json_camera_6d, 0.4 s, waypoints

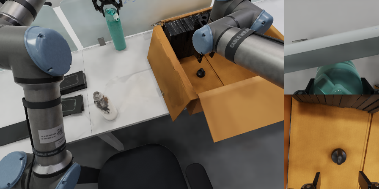R 304 -176 757, 10 47 88, 91 -39 11, 64. L -164 -428 842, 9 48 87, 99 -11 -5, 74. Camera 757, -10 -47 -88
{"right": {"position": [0.304, -0.176, 0.757], "rotation": [-0.396, -0.788, 0.472, 0.913, -0.394, 0.108], "gripper": 0.064}, "left": {"position": [-0.164, -0.428, 0.842], "rotation": [-0.068, -0.873, 0.482, 0.993, -0.105, -0.051], "gripper": 0.074}}

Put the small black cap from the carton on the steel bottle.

{"right": {"position": [0.320, -0.138, 0.834], "rotation": [-0.397, -0.786, 0.474, 0.912, -0.394, 0.110], "gripper": 0.064}, "left": {"position": [-0.172, -0.452, 0.784], "rotation": [-0.068, -0.875, 0.479, 0.993, -0.105, -0.051], "gripper": 0.088}}
